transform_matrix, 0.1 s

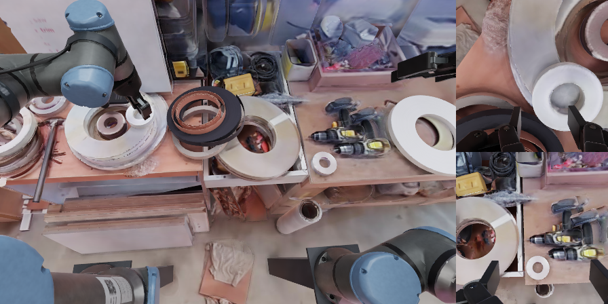R 377 -406 411, 46 0 -89, -2 -100 -1, 87. L 495 223 161, 0 0 -100, 76 65 0, 48. Camera 73 3 762, 41 -6 -91, -7 -100 3
right matrix: 0.887 -0.020 0.461 0.377 -0.020 -1.000 -0.003 -0.406 0.461 -0.006 -0.887 0.411; gripper: 0.087
left matrix: -0.647 0.762 -0.003 0.495 0.762 0.647 -0.004 0.223 -0.001 -0.005 -1.000 0.161; gripper: 0.048

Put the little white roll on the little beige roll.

left matrix: -0.649 0.761 -0.005 0.495 0.761 0.649 -0.004 0.223 0.000 -0.006 -1.000 0.155
